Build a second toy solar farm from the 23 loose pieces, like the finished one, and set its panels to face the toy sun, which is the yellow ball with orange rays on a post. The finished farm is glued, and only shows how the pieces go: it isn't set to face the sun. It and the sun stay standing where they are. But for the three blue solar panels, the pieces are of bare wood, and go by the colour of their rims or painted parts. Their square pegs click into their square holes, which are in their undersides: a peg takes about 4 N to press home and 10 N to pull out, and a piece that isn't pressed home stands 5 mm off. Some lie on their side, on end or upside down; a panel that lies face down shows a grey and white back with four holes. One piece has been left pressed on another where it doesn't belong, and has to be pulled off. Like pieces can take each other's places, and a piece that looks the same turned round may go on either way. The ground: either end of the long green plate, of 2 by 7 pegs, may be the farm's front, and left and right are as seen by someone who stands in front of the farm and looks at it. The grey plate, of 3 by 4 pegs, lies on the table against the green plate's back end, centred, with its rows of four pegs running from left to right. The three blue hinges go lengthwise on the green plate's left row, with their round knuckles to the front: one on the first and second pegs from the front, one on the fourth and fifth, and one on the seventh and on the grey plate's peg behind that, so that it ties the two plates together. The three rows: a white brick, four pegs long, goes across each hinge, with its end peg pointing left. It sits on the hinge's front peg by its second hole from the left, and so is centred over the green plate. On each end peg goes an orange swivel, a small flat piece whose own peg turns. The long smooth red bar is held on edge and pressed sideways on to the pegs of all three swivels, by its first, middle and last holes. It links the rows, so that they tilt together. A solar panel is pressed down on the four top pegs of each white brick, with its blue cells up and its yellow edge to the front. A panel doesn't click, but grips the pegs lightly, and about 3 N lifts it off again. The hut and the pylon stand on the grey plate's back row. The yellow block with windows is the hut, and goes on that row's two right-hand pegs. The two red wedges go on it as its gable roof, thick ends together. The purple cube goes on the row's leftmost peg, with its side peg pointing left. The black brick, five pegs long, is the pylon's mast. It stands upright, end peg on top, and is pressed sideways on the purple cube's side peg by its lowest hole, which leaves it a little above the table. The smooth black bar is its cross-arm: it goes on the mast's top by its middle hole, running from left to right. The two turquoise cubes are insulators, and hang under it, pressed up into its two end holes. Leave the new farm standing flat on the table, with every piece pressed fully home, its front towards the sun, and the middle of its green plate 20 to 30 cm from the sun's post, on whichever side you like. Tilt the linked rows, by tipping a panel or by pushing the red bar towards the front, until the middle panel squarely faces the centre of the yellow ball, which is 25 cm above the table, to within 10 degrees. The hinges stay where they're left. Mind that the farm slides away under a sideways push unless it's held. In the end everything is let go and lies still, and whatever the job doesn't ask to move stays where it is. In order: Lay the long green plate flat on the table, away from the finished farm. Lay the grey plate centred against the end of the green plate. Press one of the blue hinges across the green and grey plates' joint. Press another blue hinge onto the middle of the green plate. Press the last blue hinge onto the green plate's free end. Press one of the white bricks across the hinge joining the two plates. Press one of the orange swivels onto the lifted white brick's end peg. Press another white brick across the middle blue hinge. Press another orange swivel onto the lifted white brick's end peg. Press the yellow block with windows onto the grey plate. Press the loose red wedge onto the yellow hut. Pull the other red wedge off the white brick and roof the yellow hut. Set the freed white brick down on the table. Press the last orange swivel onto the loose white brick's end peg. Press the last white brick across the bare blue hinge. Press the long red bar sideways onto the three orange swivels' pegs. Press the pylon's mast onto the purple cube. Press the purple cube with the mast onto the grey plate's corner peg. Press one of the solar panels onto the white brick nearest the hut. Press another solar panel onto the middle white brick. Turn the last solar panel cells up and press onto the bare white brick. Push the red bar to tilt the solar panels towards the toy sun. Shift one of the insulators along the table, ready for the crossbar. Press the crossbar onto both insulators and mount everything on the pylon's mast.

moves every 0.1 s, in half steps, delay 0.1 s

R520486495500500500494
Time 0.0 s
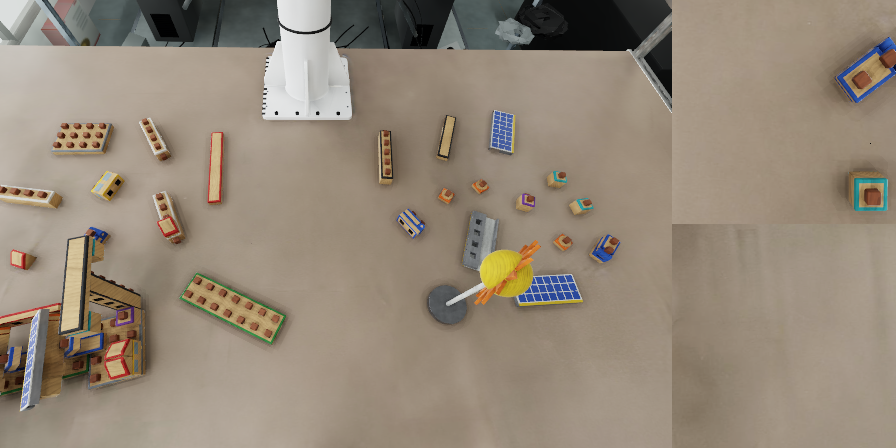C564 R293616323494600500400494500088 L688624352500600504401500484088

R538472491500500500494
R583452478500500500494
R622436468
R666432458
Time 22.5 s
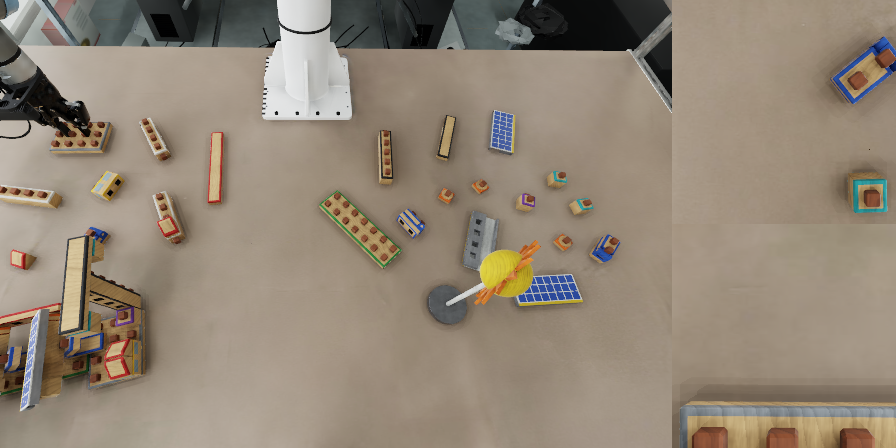C564 R335671395500600500400500494046 L687626351500600504401500489081

R573404485500486500490 L473592406495612503476
R616404478500480500490 L471598403495622503491
R663416469500476500490 L471592412495614503500
R695428463500472500490 L475584423496604502500
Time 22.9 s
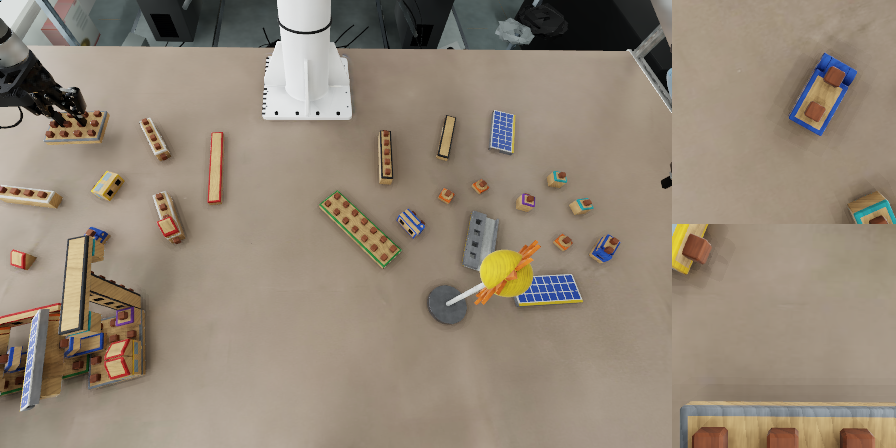C564 R342660393500600500401500489046 L685636340500600502405499530050

R717442458500472500490 L477570442496582500500
R729452455500470500490 L481558456497564499500
R735462454500472500490 L486540471497542499500
R737468453502472499490 L491526482498526501500
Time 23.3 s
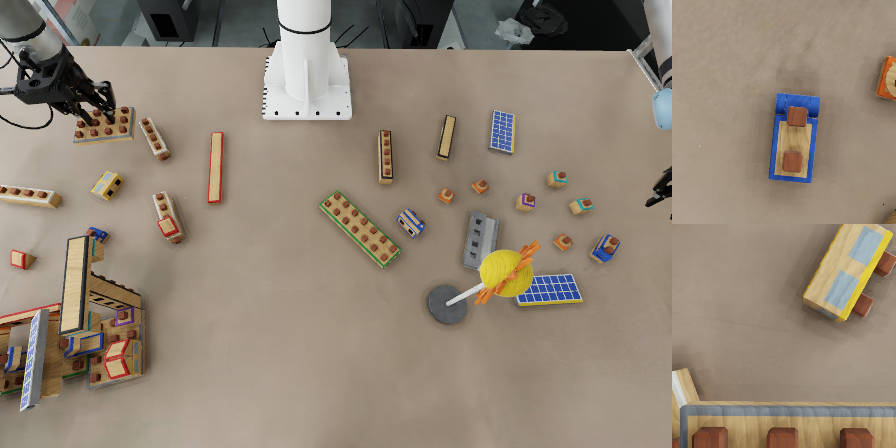C564 R367653388500600500403499478046 L682645333500600500422500563050

R740476454502472499490 L496514491500514500500
R740480454502472499490 L497508495500506500500
R742486454500472500490 L498504496
R742490454500472500490
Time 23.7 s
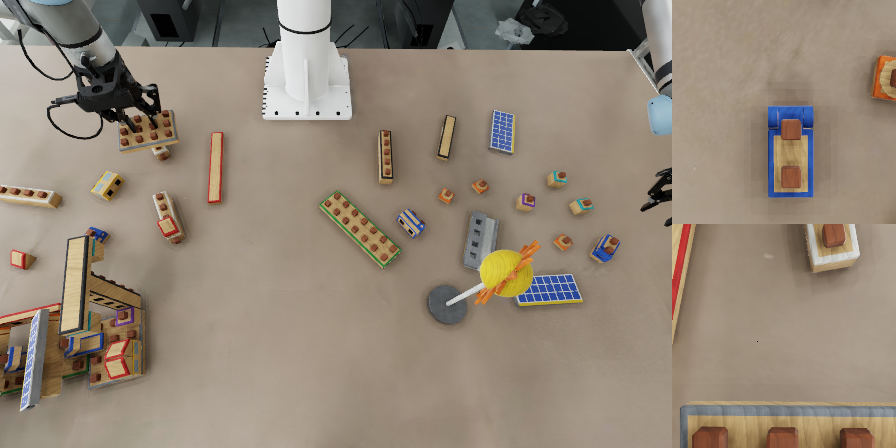C564 R396650383500600500406500467046 L681647331500600500427500569050

R742496454500474500490
R742500455500474500490
R742506455500472500490
R744510455500472500490
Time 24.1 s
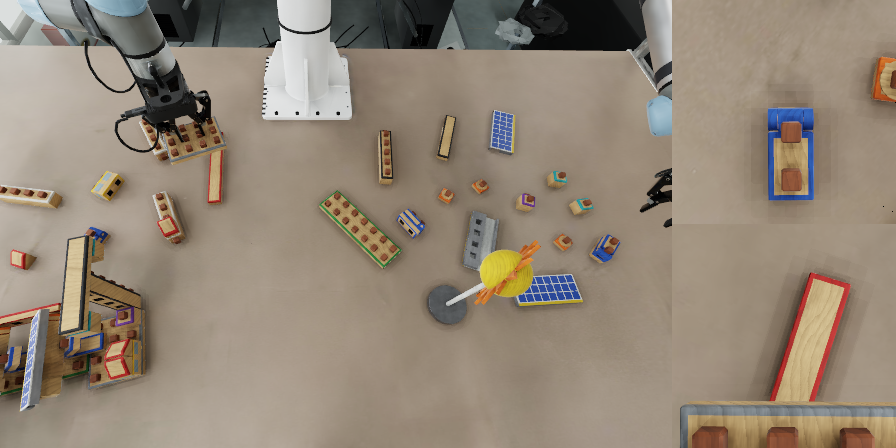C564 R424650377500600500410500456046 L681648331500600500428500569050

R742518455500472500490
R742522455500472500490
R741530456500472500490
R736538456500472500490
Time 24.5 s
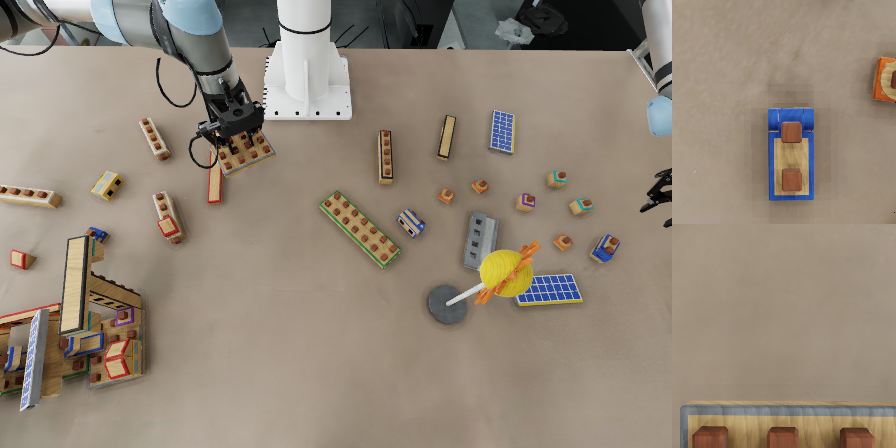C564 R453652371500600500416500446046 L681648331500600500428500569050

R718548460500472500490
R698558465500472500490
R658568473500476500490
R621578480500478500490
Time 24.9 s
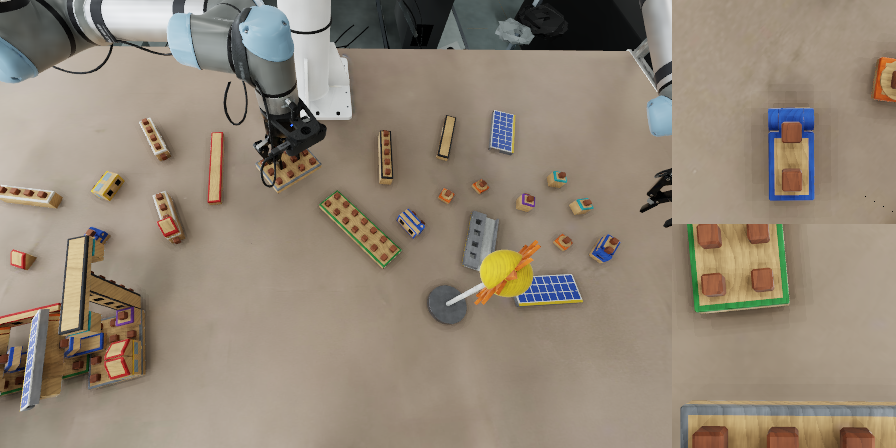C564 R479657366500600500422500437046 L681648331500600500428500569050

R579572489500484500490
R548566493500490500490
R526546499
R513530500
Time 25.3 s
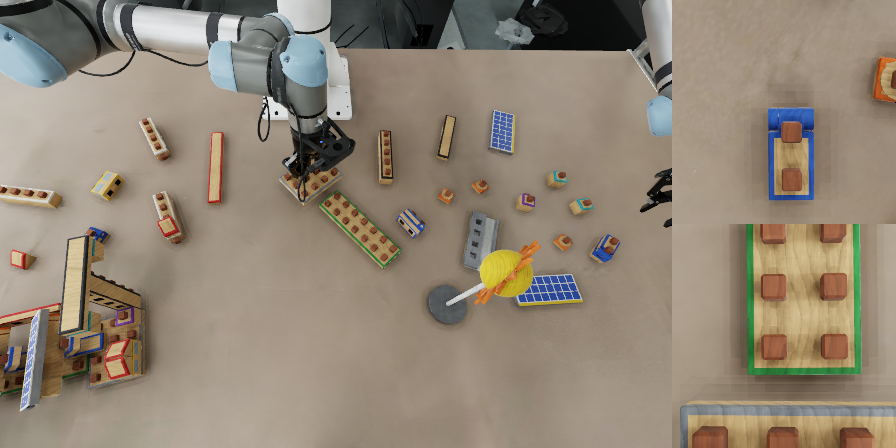C564 R490666364500600500427500432046 L681648331500600500428500569050

R507518501
R505510502
R504506503
R504502503
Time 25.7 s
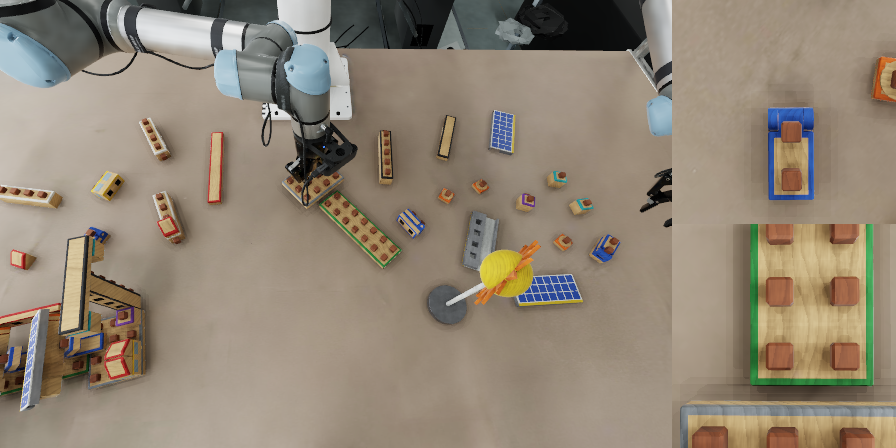C564 R491668364500600500428500431046 L681648331500600500428500569050

hold
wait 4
R499512498
R501526497
R504528494
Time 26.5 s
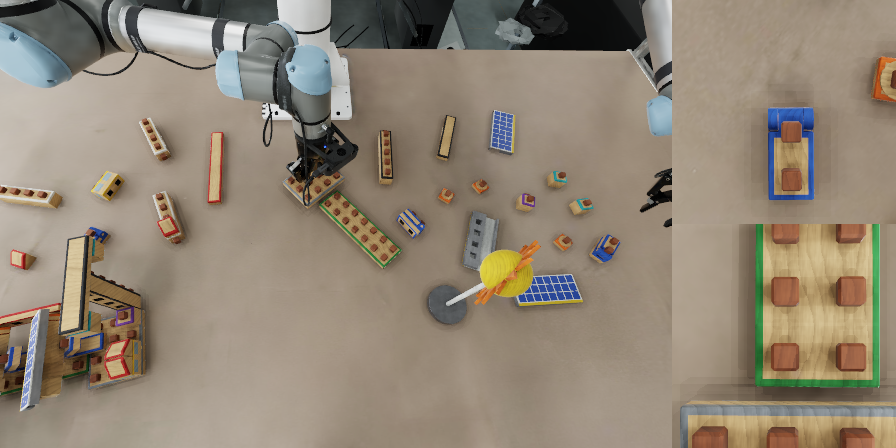C564 R492669364500600500428500431046 L681648331500600500428500569050

R507528492
R509522491
R508516489
R507510492
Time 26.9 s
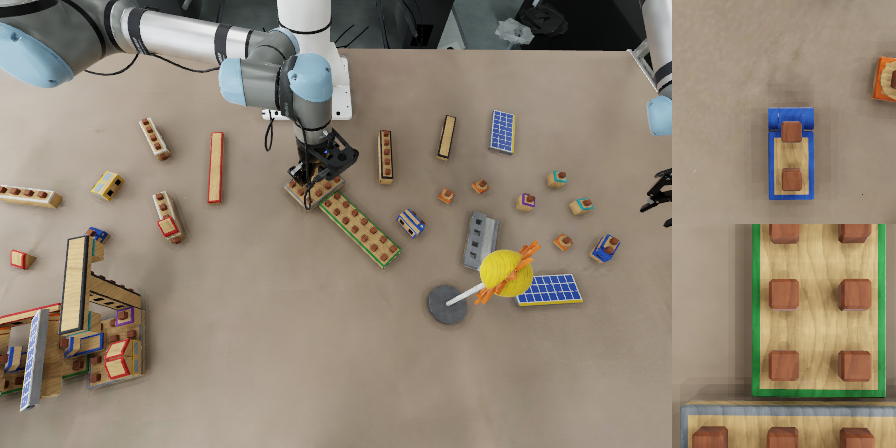C564 R492672363500600500428500431046 L681647331500600500428500569050

R504506494
R502504495
R500502496
R500502496
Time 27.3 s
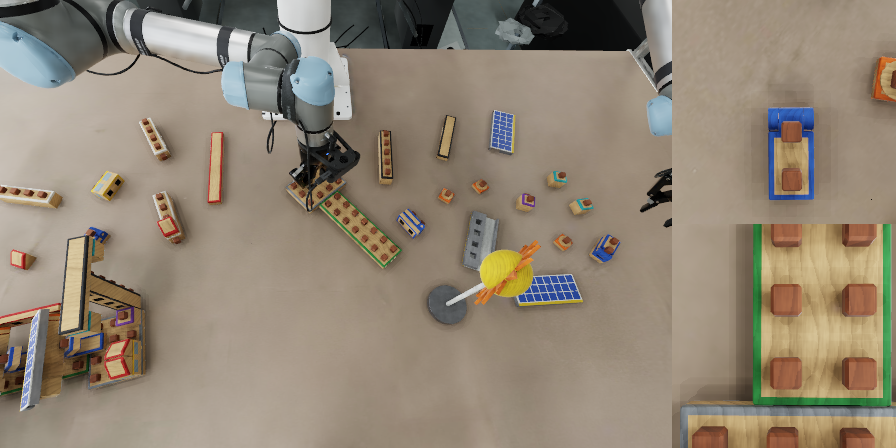C564 R493673363500600500428500431046 L681647331500600500428500569050

hold
hold
hold
hold
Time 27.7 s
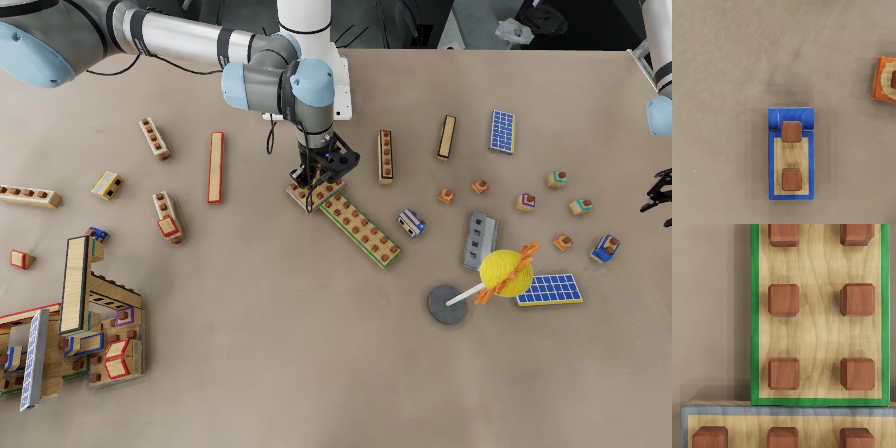C564 R493673362500600500428500431046 L681647331500600500428500569050

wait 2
R501498502
R501498502
R501498502
R501498502
R501498502
R501500502
R501500502500500500514
R501502502500502500507
R501502502500502500507
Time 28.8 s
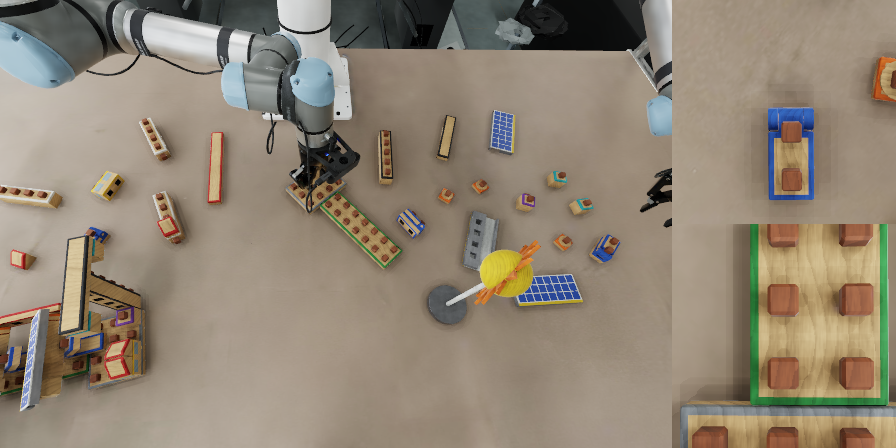C564 R493673362500600500428500431046 L681647331500600500428500569050

R501502502500502500507
R501484502500500500507
R500468500
R500452500
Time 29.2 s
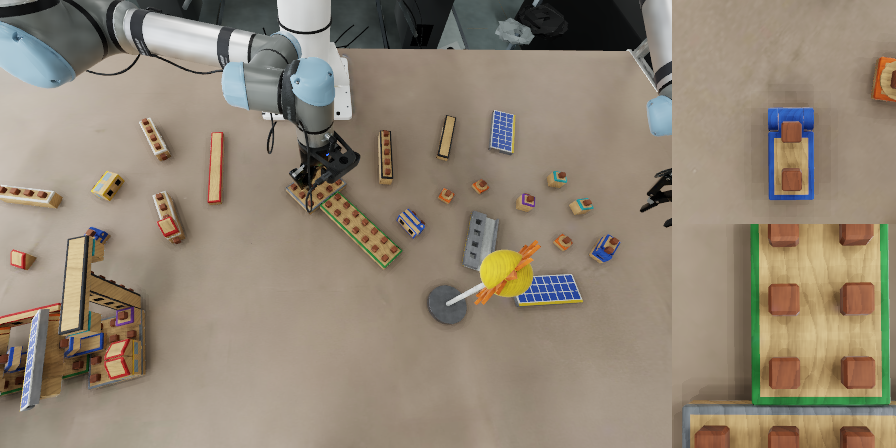C564 R493673363500600500427500431053 L681647331500600500428500569050

R499440498
R498444496
R498450496
R498466496
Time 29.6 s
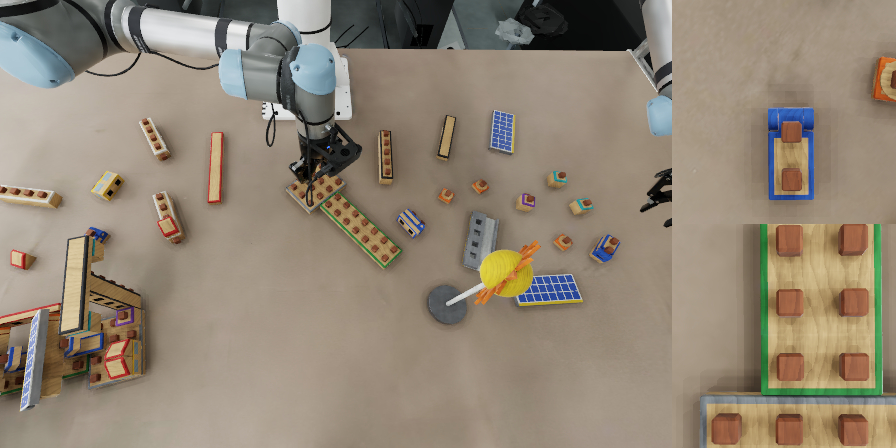C564 R494667363500600500427500431053 L681647331500600500428500569050

R498478496
R498488496
R498492496
R498496496
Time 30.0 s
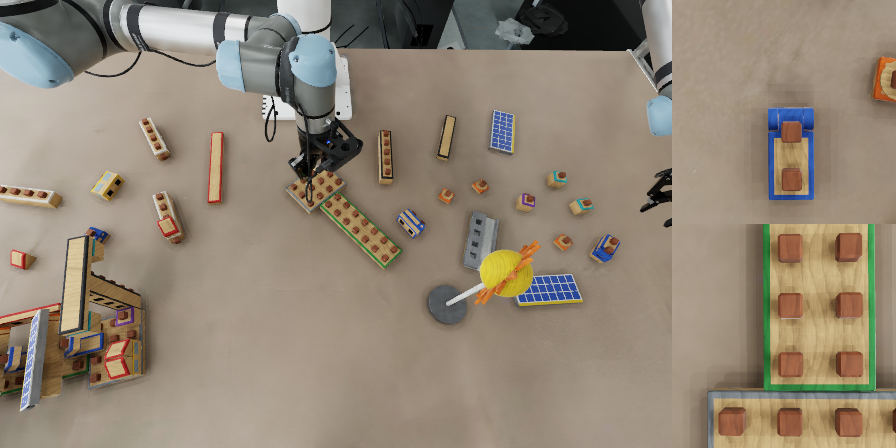C564 R494664363500600500427500431053 L681647331500600500428500569050

R498496496
hold
hold
hold
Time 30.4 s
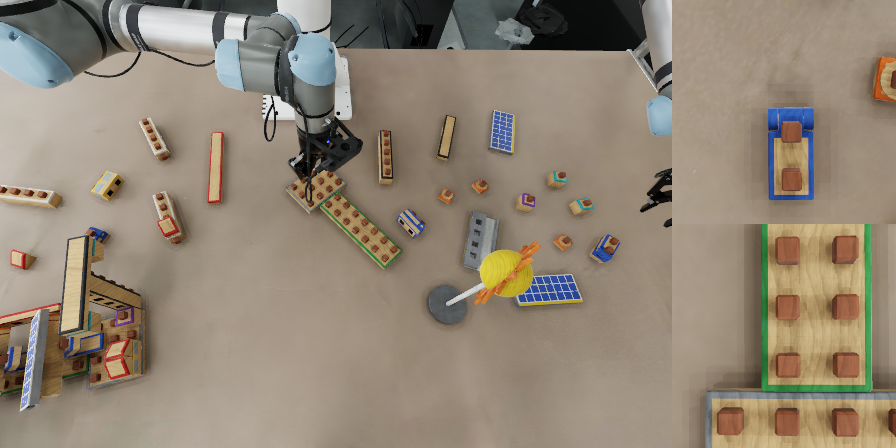C564 R493663363500600500428500431053 L681648331500600500428500569050

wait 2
L491518491
L482534482
L466564465
L450590451
L449606449
L450614451
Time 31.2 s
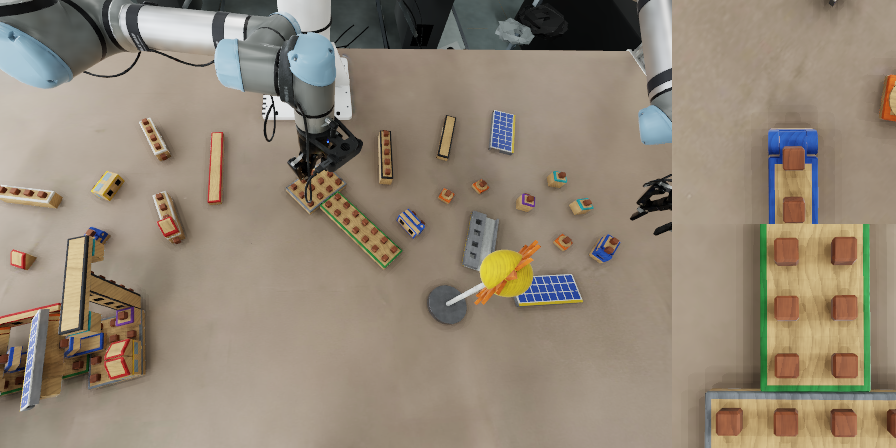C564 R493663362500600500428500431053 L678654327500600500428500569050

L463610464
L476602478
L486584489
L491568495
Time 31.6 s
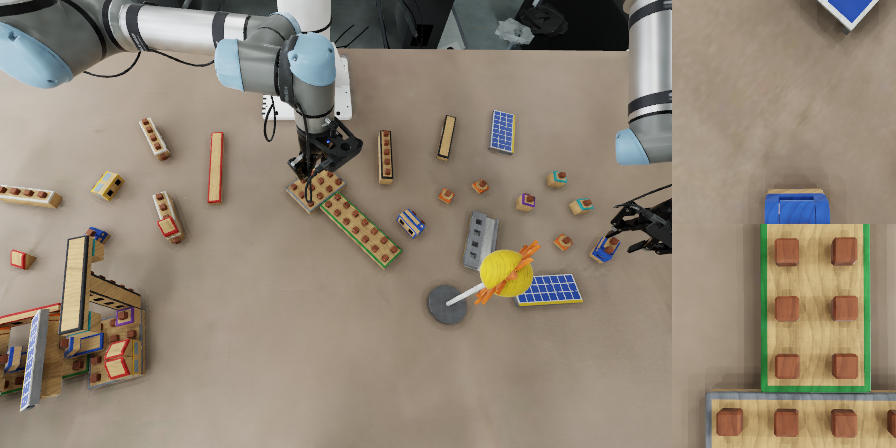C564 R493663362500600500428500431053 L673667322500600500428500569050

L495546498
L497530499
L498518501
L498510501
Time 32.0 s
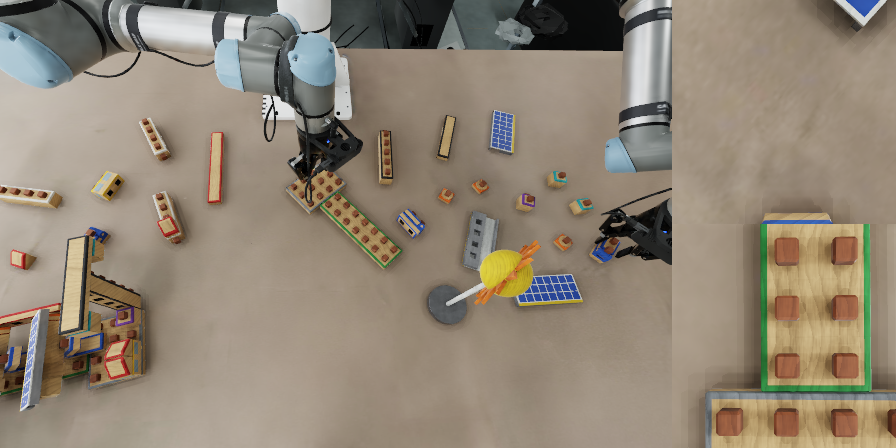C564 R493663362500600500427500431053 L673673322500600500428500569050

L498506501
hold
hold
hold
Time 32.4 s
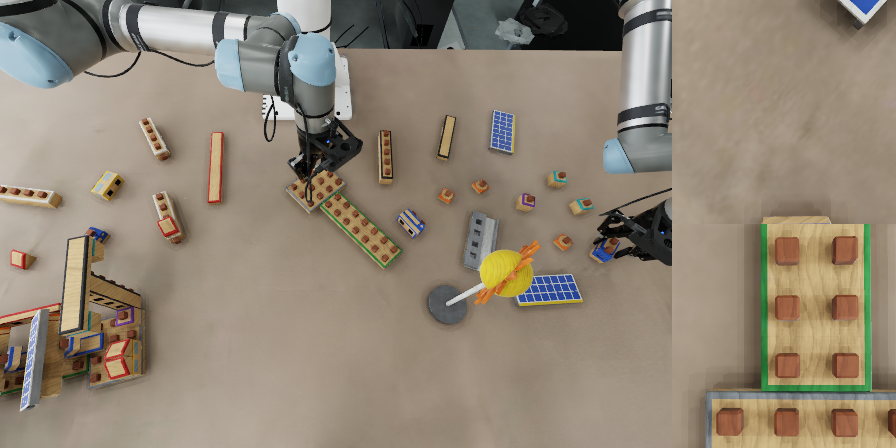C564 R493663363500600500427500431053 L672674322500600500428500569050

L500500500500500500460
L500498500500500500460
L500498500500500500460
hold
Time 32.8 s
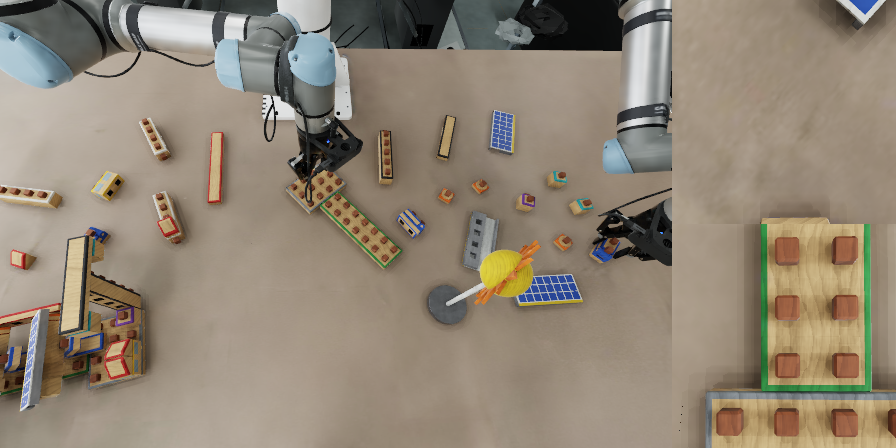C564 R493663363500600500427500431053 L672674322500600500428500569043

L500498500500500500465
L500498500500500500469
L500498500500500500469
R478498495500504500500 L502474499500500500469
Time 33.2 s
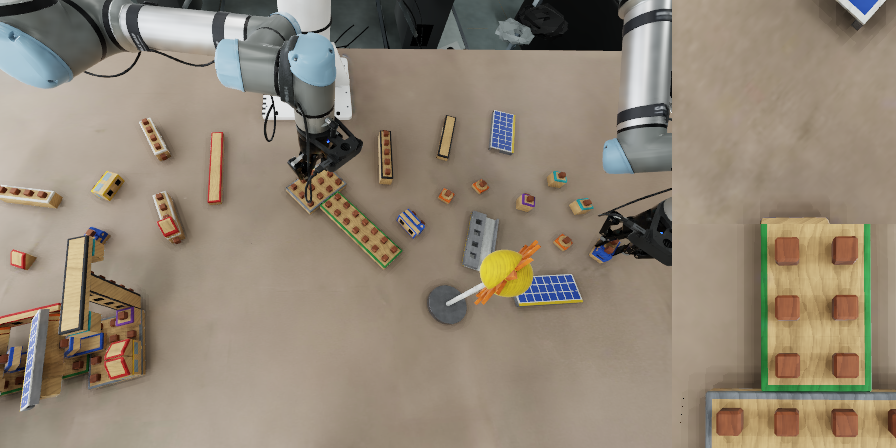C564 R493663363500600500427500431053 L672674322500600500428500569032

R455494488500508500500 L502452499
R407488476500516500500 L488426503500492500490
R366480464500524500500 L474408506500484500490
R326472455500534500500 L424404516500470500490
